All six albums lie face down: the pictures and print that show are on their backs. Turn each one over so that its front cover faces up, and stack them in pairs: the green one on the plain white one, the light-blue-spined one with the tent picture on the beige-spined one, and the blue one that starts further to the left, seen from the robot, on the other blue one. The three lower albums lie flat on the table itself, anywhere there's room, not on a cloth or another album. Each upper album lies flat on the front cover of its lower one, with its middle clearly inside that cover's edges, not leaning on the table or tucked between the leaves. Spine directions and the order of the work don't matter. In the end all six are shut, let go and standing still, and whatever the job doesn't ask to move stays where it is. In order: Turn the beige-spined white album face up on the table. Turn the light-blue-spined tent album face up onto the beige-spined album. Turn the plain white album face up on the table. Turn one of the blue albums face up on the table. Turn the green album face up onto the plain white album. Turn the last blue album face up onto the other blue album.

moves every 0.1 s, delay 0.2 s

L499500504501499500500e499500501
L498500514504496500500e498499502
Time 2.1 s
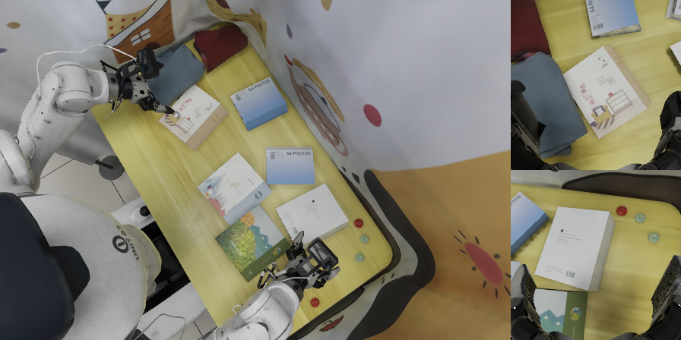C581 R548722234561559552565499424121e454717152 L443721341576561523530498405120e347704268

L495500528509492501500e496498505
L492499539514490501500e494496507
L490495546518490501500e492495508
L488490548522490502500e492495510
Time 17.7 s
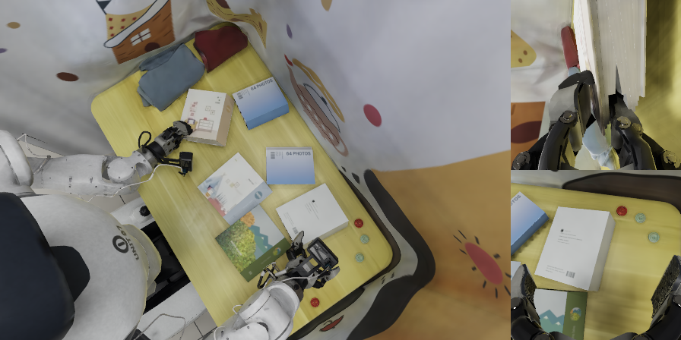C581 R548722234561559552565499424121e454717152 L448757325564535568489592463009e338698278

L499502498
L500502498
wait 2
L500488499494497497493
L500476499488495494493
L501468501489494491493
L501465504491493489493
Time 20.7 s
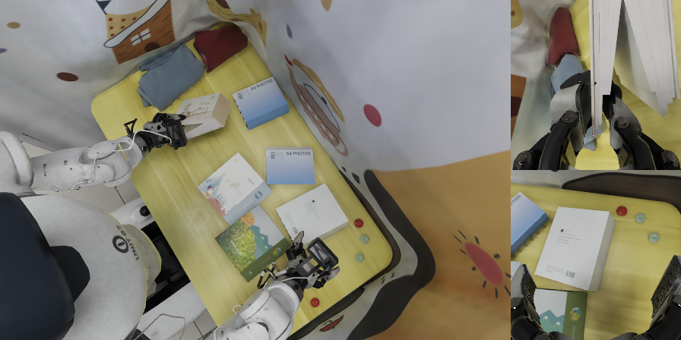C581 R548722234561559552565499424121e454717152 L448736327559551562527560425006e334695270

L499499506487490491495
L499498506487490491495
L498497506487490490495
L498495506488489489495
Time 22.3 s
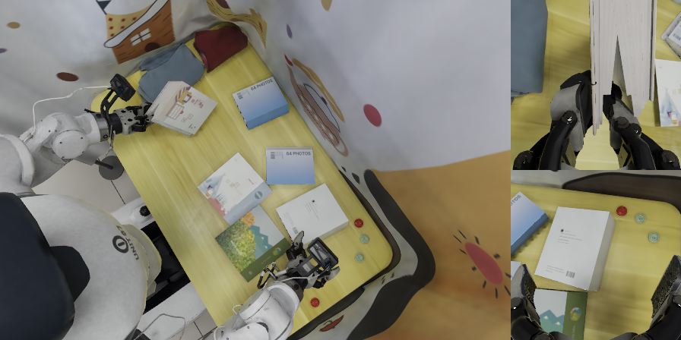C581 R548722234561559552565499424121e454717152 L429730325575554537561461431006e329682245

L471513489484502492496
L472514489484502492496
L474516488483502493496
L476517488483502494496
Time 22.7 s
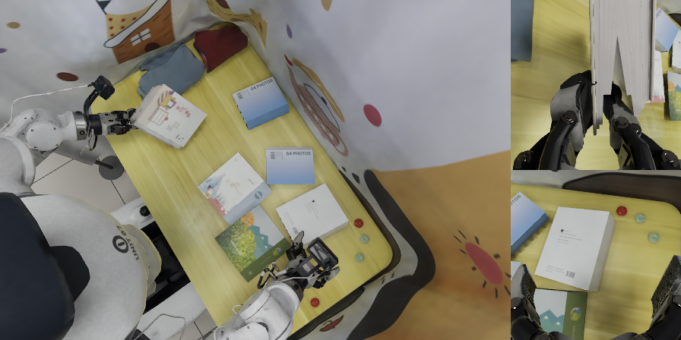C581 R548722234561559552565499424121e454717152 L419734320584550522552438441005e324676245

L479518488483501494496
L481519489482500494496
L484520490481499494496
L486520491482499495496
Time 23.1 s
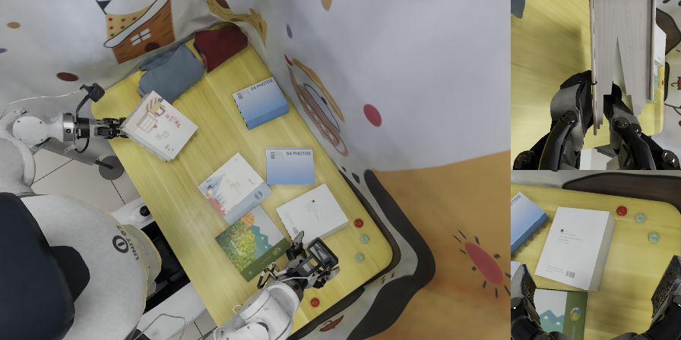C581 R548722234561559552565499424121e454717152 L411740315589545508544420459005e321673250

L491518493482497496496
L494516495482496496496
L497512497482495497496
L498510499482493498496
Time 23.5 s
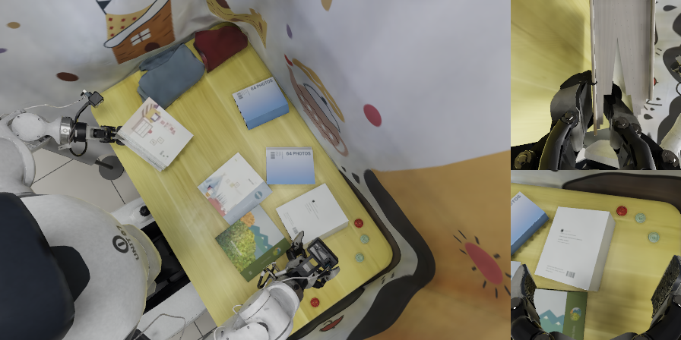C581 R548722234561559552565499424121e454717152 L407747312592539501539409484005e320674255

L499509500490496498496
L499510499
L500507500
L500506500
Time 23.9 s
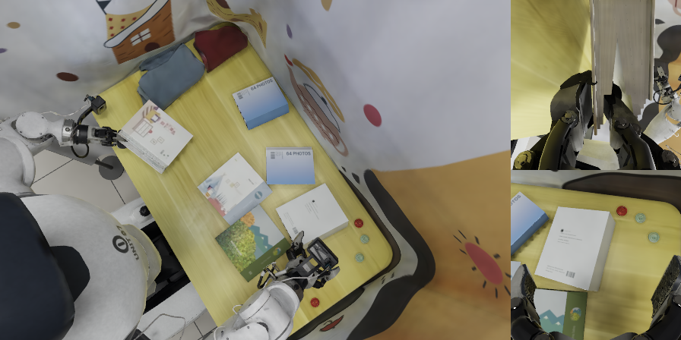C581 R548722234561559552565499424121e454717152 L406751312593537500537407501005e320676258

L500503500501500500530
L500501499500500500530
L500500500500500499520
hold
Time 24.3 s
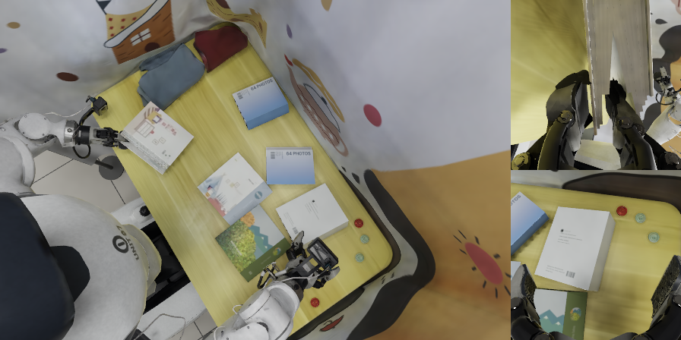C581 R548722234561559552565499424121e454717152 L406752312593538500538407501030e321677258

hold
hold
hold
L494505499500500503500
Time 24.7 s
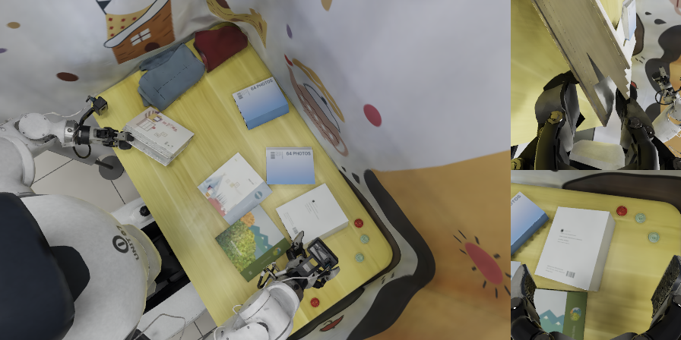C581 R548722234561559552565499424121e454717152 L406752312593537500537407501034e321677258

L488510499500500506500
L486515501500500509500
L487518502500500510500
L486520501500499511500
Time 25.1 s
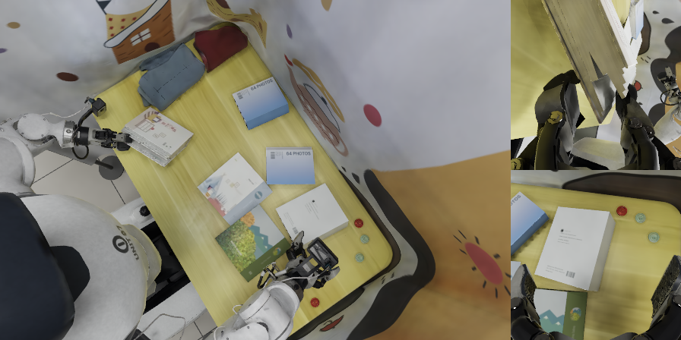C581 R548722234561559552565499424121e454717152 L403756312590544500544410501034e320676258

L483522501500499513500
L482515500500500513500
L482507500500500512500
L480501501501500509500
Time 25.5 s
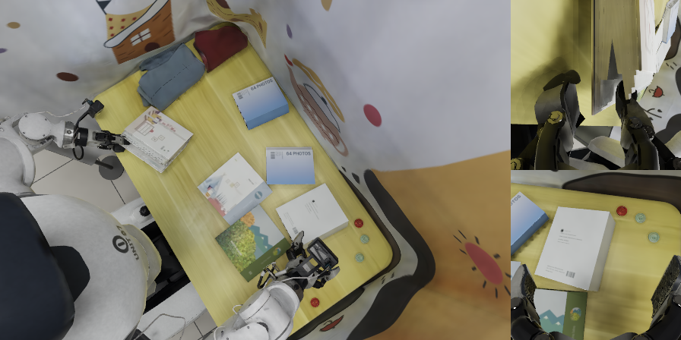C581 R548722234561559552565499424121e454717152 L396764312581559500559419501034e319674259

L477499501501500506500
L479491501500500504500e492481500
L482483500500500503500e492478498
L488468500500500500514
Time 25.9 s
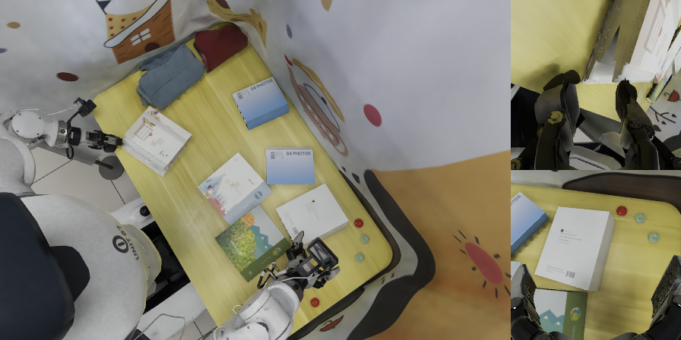C581 R548722234561559552565499424121e454717152 L388763312575567500567425501034e317668258

L493457500500500497514
L495450500501500494520
L496447500501500492514e502483476
L496469500500500496508e503494482
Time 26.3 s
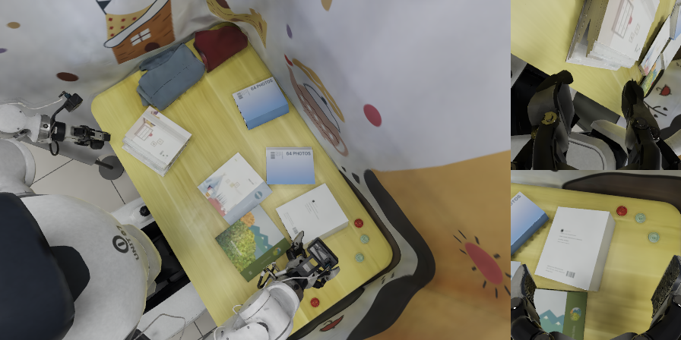C581 R548722234561559552565499424121e454717152 L386747312578562500562422501052e315659255

L498491502
hold
hold
hold
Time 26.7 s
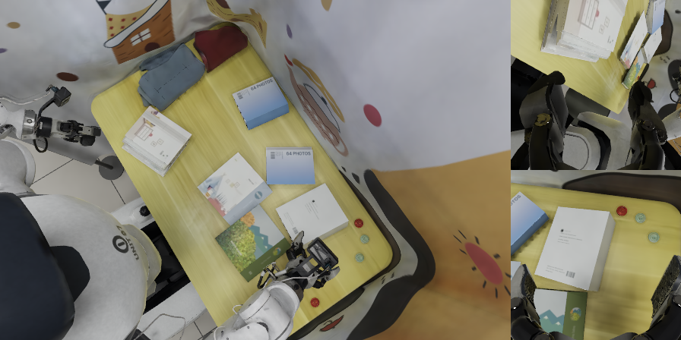C581 R548722234561559552565499424121e454717152 L385739312580559500559420501060e315656250

L506502496505503504500
L514503492510507508500
L524502487511509507500e508510482
L529503485511509506500e511515480
L534503485511507504500
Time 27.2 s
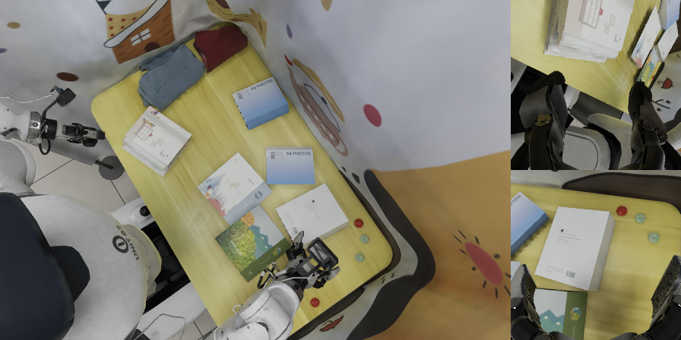C581 R548722234561559552565499424121e454717152 L389741309574568500567427487060e316657247

L535503484510508503500
L528502486506506502500
L528502486506506501500e508514491
L531504484507507501500e510516490
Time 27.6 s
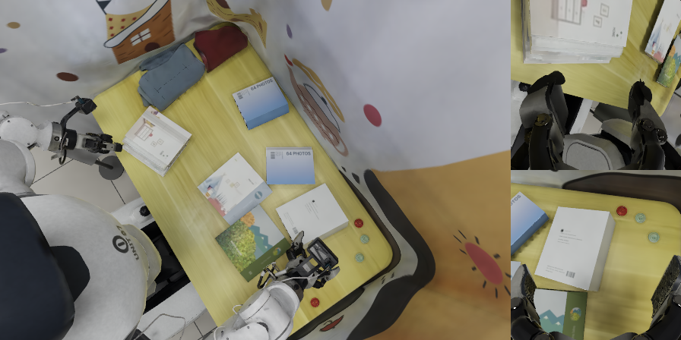C581 R548722234561559552565499424121e454717152 L401743303569572502569434470060e319661242

L531502486506505499500
L530502486506505498500
L532504483507506499500
L529503485505506498500
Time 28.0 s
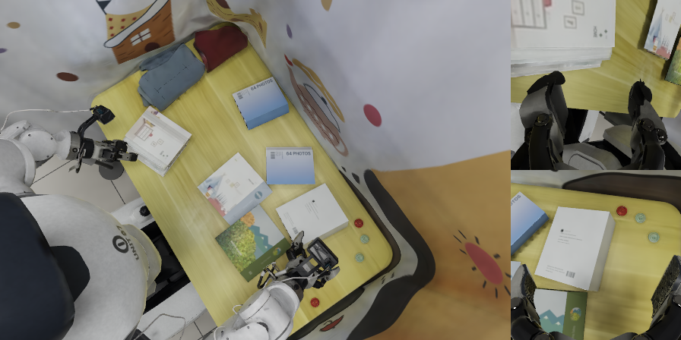C581 R548722234561559552565499424121e454717152 L411745297568573503567440457060e322666241

L517500491518520499500
L505500498533534501500
L502499497536539501500
L500499497536540502500
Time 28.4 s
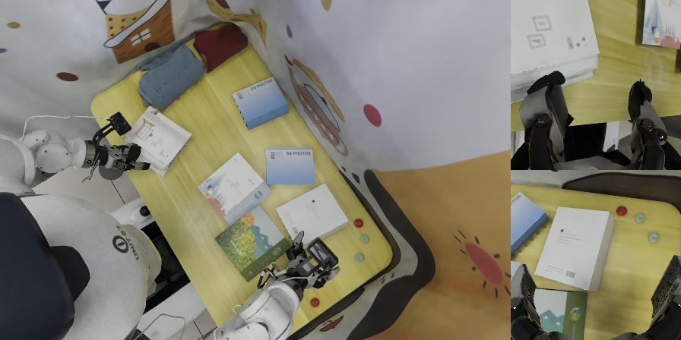C581 R548722234561559552565499424121e454717152 L418746295569573505550458424060e321667245

L500500497535540502500
L501500496535539502500
L500500496536539502500
L500500496535539502500
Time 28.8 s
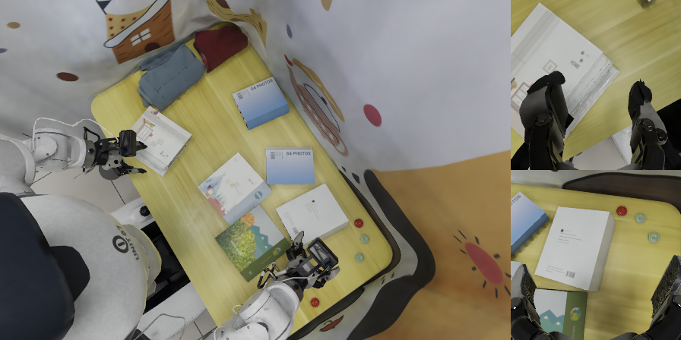C581 R548722234561559552565499424121e454717152 L418746295569573505495512401060e315662257

L500500496535539502500
L500500495536540502500e496485539
L512504487523526501500e502505523
L526506482510511499500
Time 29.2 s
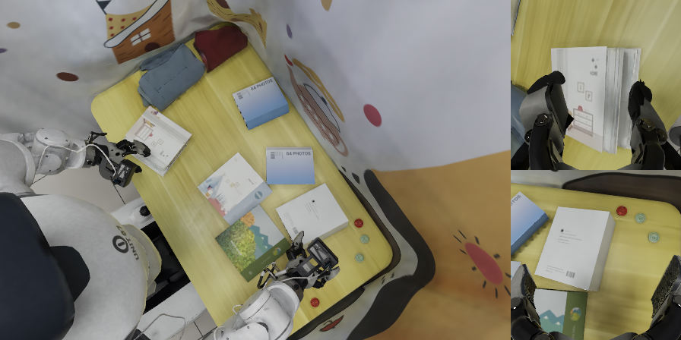C581 R548722234561559552565499424121e454717152 L419746295569572505444558441060e313658271

L529504483505506497500
L529504484506506496500
L530507483508507495500
L528505484507506495500
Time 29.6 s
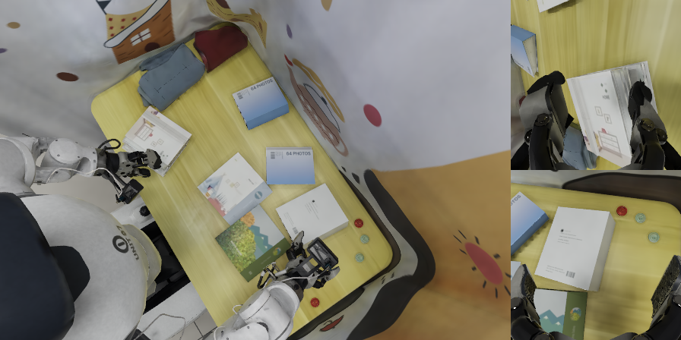C581 R548722234561559552565499424121e454717152 L429748289571570506439566457060e315665276

L526505485507506494500
L526505485508506493500
L521506487506505495500
L518504490506504495500
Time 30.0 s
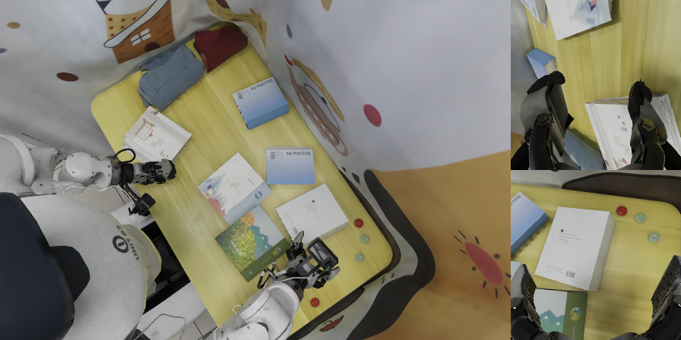C581 R548722234561559552565499424121e454717152 L440750283578563507442576471060e319675278

L515503492507504495500e510513514
L512504492505503496500e509510518
L510503493505503496500
L506502496503502497500
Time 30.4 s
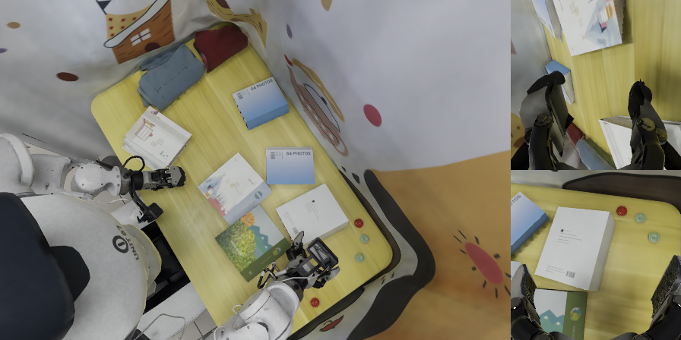C581 R548722234561559552565499424121e454717152 L447751280582556509446582481060e323680281

L504502497503502498500e506504515
L505502497504502497500e508504520
L506502496504503497500
L505503496504503497500
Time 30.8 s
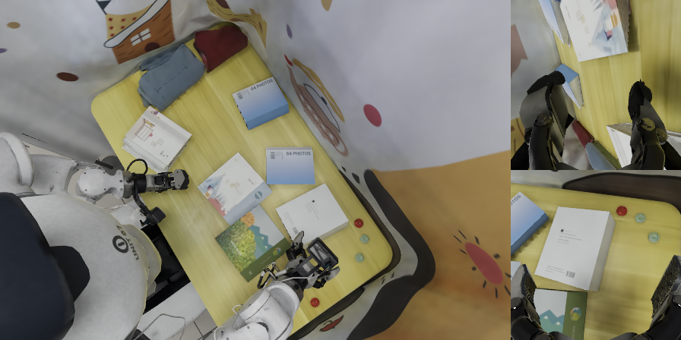C581 R548722234561559552565499424121e454717152 L449751278585552510449585487060e325683285

L505502497504502497500
L504502497504502497500e509504517
L503501499e508502518
L501502499
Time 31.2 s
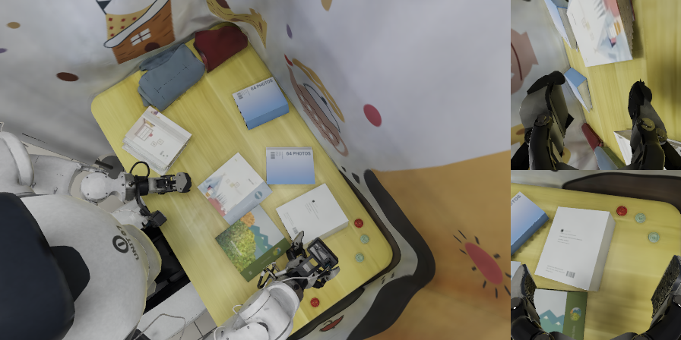C581 R548722234561559552565499424121e454717152 L451751277588547510453588493060e327684288

hold
hold
hold
hold
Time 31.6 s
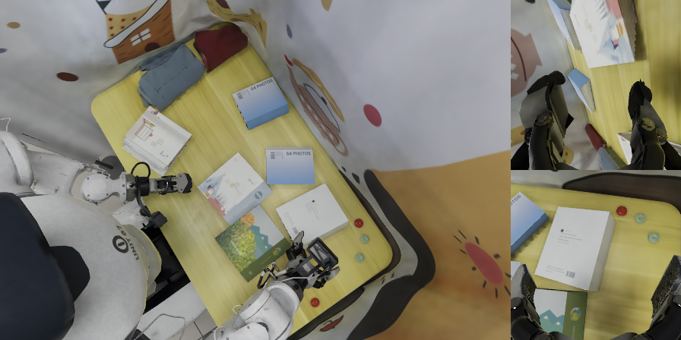C581 R548722234561559552565499424121e454717152 L451751277588547510453588494060e330686291

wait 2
L505514499
L510527499
L511526500e517517504
L510520501e517513511
L510511500
L509506500
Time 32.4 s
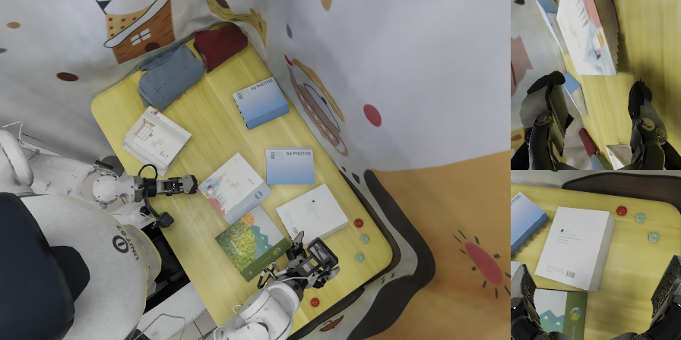C581 R548722234561559552565499424121e454717152 L455761277588547510453588494060e334691291

L512502501
L514501501e514507511
L518499501e517508514
L520499501
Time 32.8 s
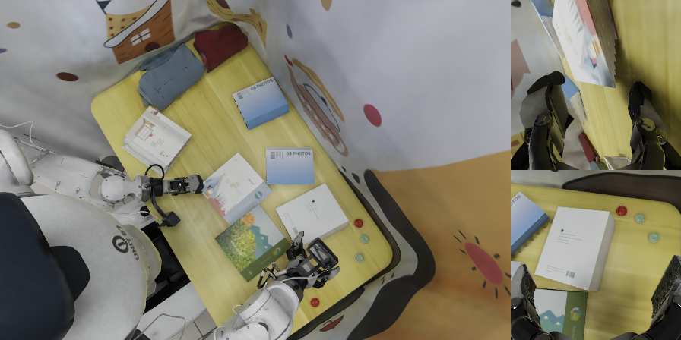C581 R548722234561559552565499424121e454717152 L459763277588547510453588493060e338694293

L514494501
L507488500500501498500
L504480499500501495500e501495511
L504476500501500493500e501494513
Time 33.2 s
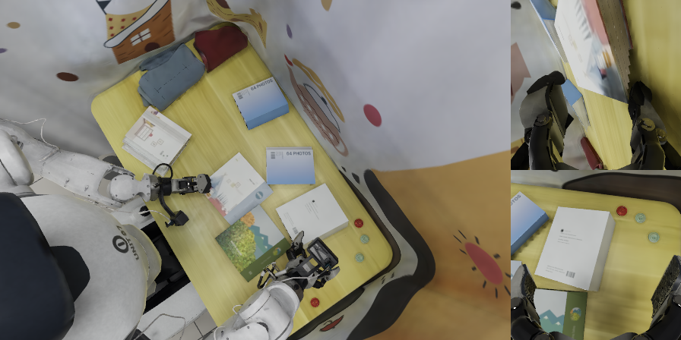C581 R548722234561559552565499424121e454717152 L464761278588547509453588495060e342696296

L503474499501500490500
L502472499501500488500
L507493500497499494486
L513512501493498500486
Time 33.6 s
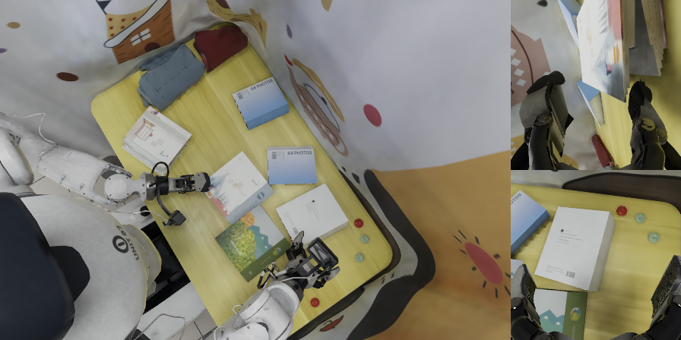C581 R548722234561559552565499424121e454717152 L466751278593534510466594496060e342695299

L517518503493497501470e517513498
L517519504493497501477e518513498
L509510500494498500462
L502499499494498499473
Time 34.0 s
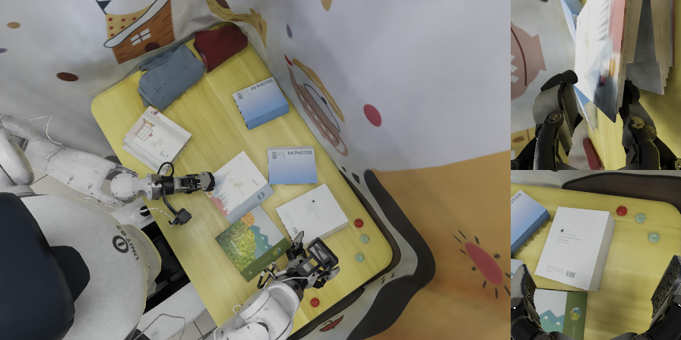C581 R548722234561559552565499424121e454717152 L471758279593537510465592485027e345697298

L500487498490496501486
L498482497485495503491
L499474497485495501491
L500468498486495499492
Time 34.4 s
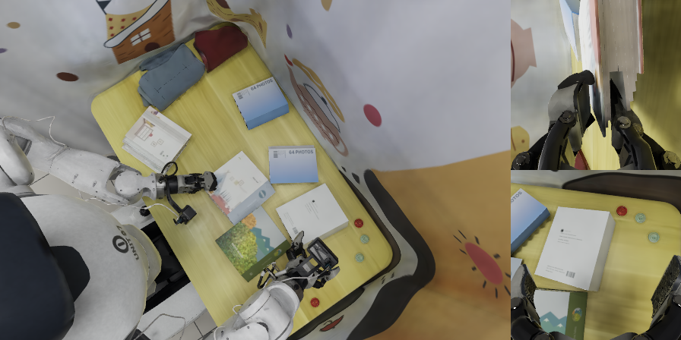C581 R548722234561559552565499424121e454717152 L471754279592539510466589469010e345697297

L502470499484493501492
L502475500483493503494
L504471502484492503495
L505467503484492502495
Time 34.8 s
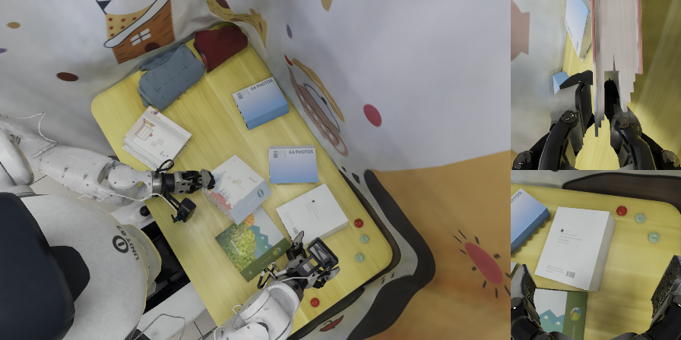C581 R548722234561559552565499424121e454717152 L471745279589544509467578446007e342695297

L506474503483491501495
L506484504483491502495e499508481
L504492502491495501495e499506485
L502494502498498499495
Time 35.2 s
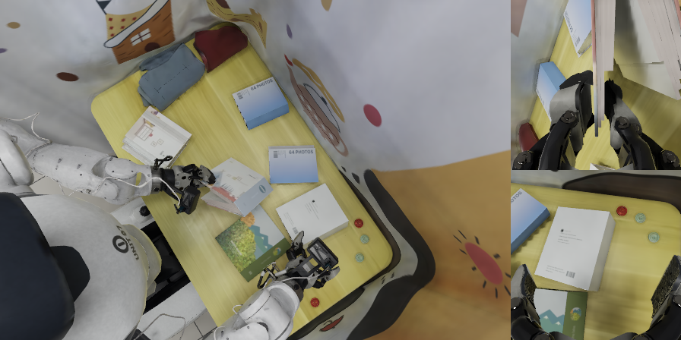C581 R548722234561559552565499424121e454717152 L472737280585552508471560425007e342696295

L501497500
L501497500
L501497500
L501497500
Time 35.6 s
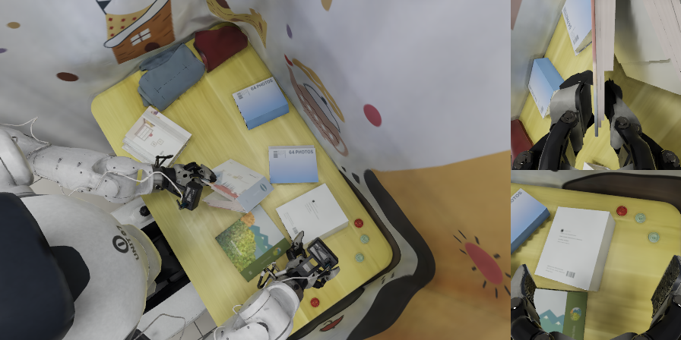C581 R548722234561559552565499424121e454717152 L473736280585551508472559424007e342697292

L501497500
L500498500
hold
hold
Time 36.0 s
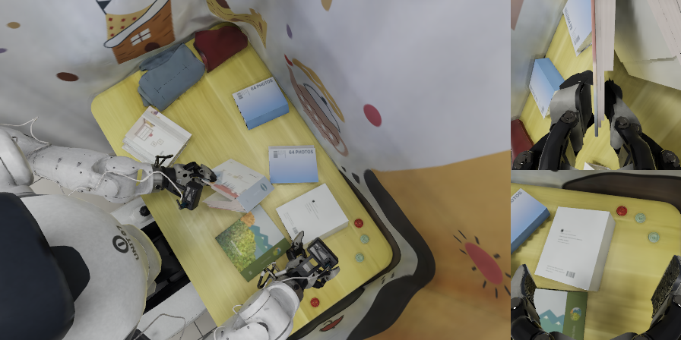C581 R548722234561559552565499424121e454717152 L473736281586551509473559424007e342697292

hold
L501499502493496501495
L503498504486492502495
L504493506484490502495
L503489506484489501495
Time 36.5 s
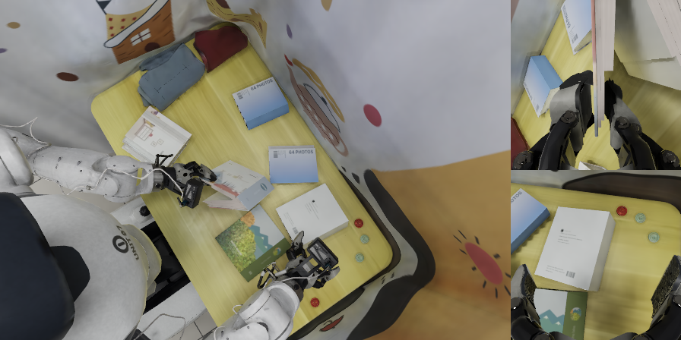C581 R548722234561559552565499424121e454717152 L473736281584553508476549416007e342698289

L502492506485489500495
L502497506485489500495
L498499508484489499495
L494498510484489498495
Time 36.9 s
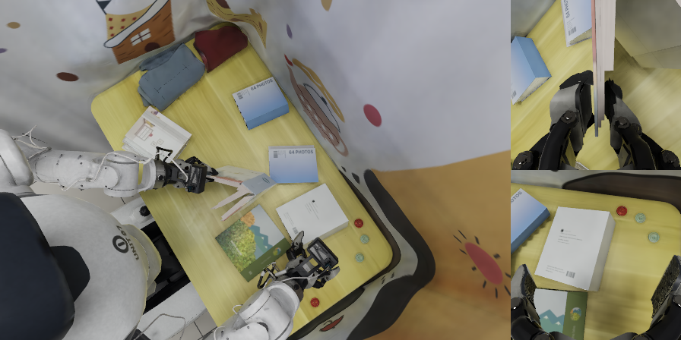C581 R548722234561559552565499424121e454717152 L474733283582556508490528404007e342700283

L488498513485489499495
L484499514484489499495
L478499516484489498495
L473499518485489499495
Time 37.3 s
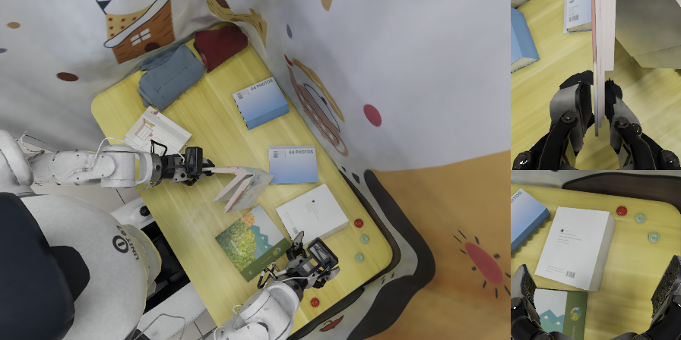C581 R548722234561559552565499424121e454717152 L470733287582556507506503400007e338698277

L469500519485490499495
L468499520485490499495
L478501514492493500495e486485484
L478501513493494500495e488485483
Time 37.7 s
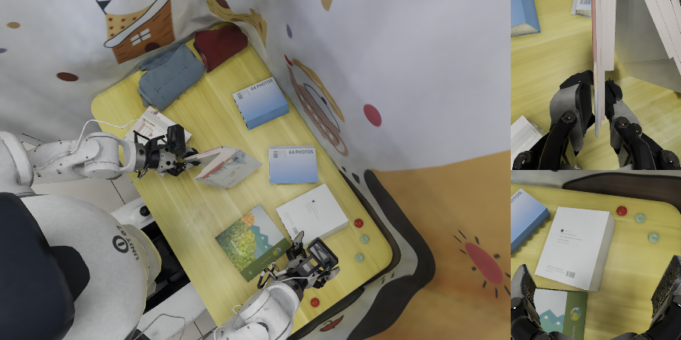C581 R548722234561559552565499424121e454717152 L458732294583556506520479404007e330691271

L472499513487493499495
L475501514491493500495
L474502513492493499495
L470502512488493497495
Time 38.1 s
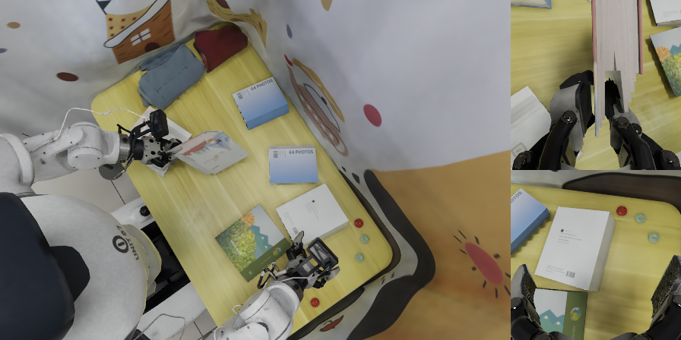C581 R548722234561559552565499424121e454717152 L449732299582556506529467410007e324684265

L472505514490494499495
L471506514490494499495
L468503514488493497495
L472505513491493499495
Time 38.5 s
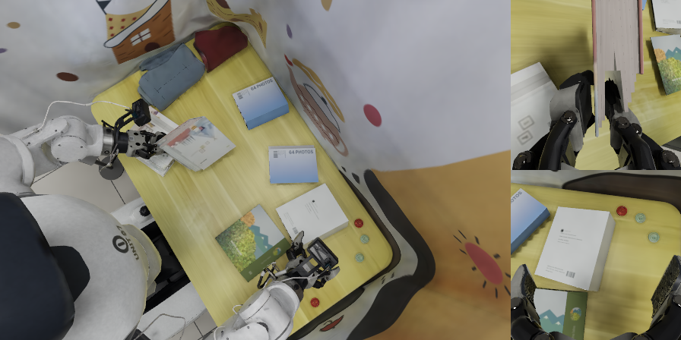C581 R548722234561559552565499424121e454717152 L439732303585553504534451420007e320676260

L472502512490493499495
L469498512486493496495
L475501510491495498495
L475505510491494499495
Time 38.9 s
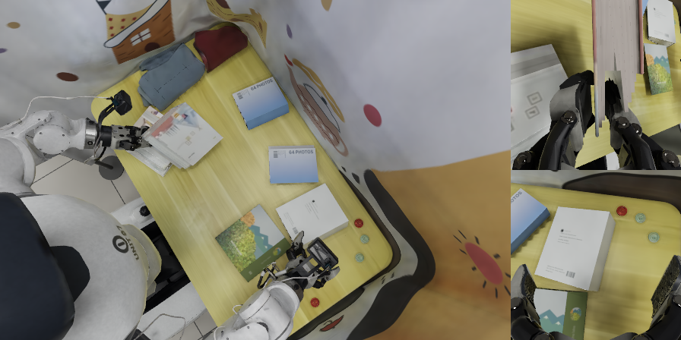C581 R548722234561559552565499424121e454717152 L427731308587549504539435434007e318670257

L471503510485493496495
L467511512484492496495
L470515511484492496495
L476515508483492496495
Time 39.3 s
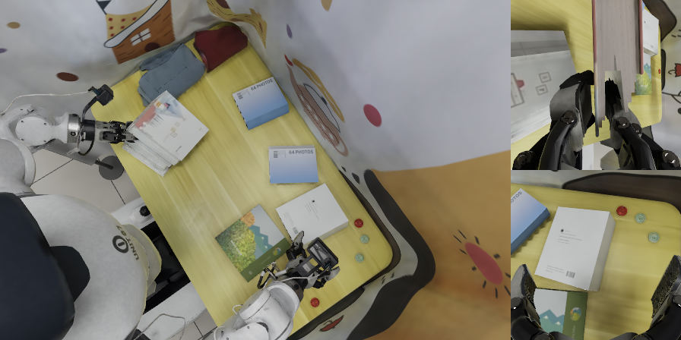C581 R548722234561559552565499424121e454717152 L417733312589544504541422452007e316665257

L479515507483493496495
L485513504483493496495
L489512503483493497495
L494510501483493497495
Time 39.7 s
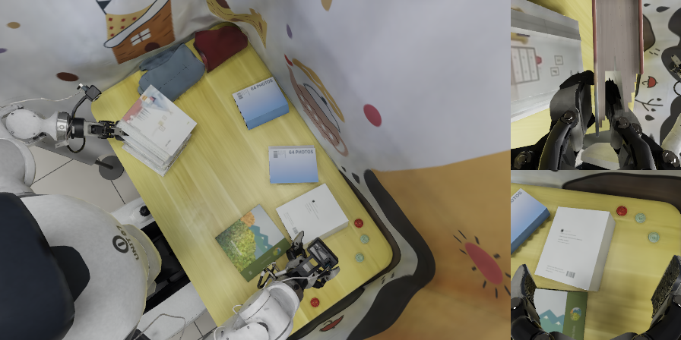C581 R548722234561559552565499424121e454717152 L408738315592539504539411478007e315665260

L497510500483493497495
L500510499490497498495
L500510499
L500507500
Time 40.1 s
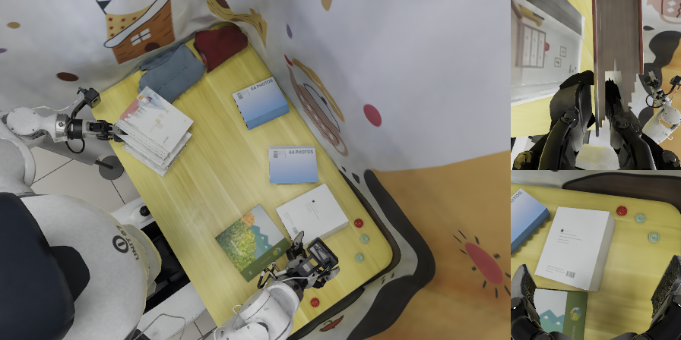C581 R548722234561559552565499424121e454717152 L407741315593536504536407501006e315666263

L500506499
L501504499500500500529
L501501500500500500529
L500500500500500500520
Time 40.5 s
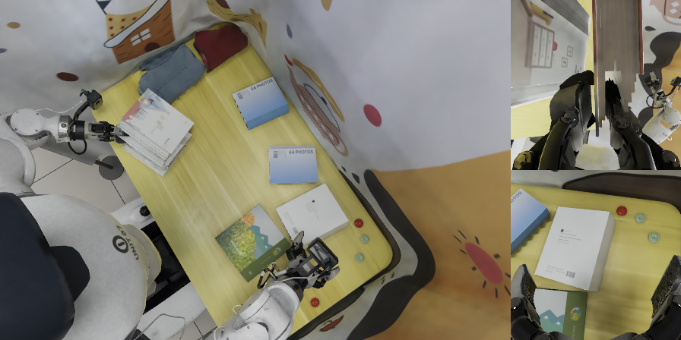C581 R548722234561559552565499424121e454717152 L407744315593536504536407501014e316667264

hold
hold
hold
hold
